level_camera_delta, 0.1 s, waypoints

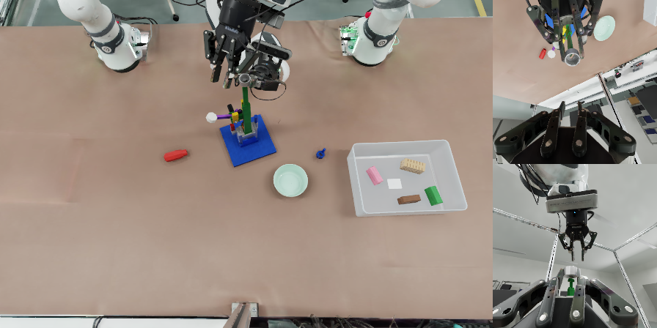R -26 638 466, -33 -70 -63, -89 0 46, 30. L -76 552 409, -33 71 -62, 83 -9 -55, 28. Camera 1022, -3 94 35, 100 4 0

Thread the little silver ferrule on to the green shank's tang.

R499502500501500500470 L500500500500500500501
